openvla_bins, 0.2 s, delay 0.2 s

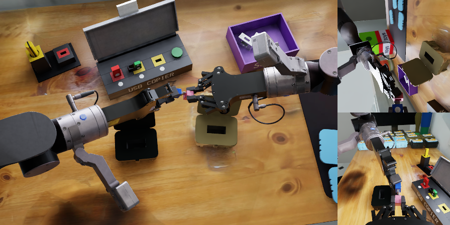R 48 -35 712, -97 14 20, -6 -92 38, 10. L -1 -31 698, 85 -32 42, -31 36 88, 20. Camera 812, 0 -36 -93

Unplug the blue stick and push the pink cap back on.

125 127 127 128 128 128 0 128 128 128 128 128 128 0
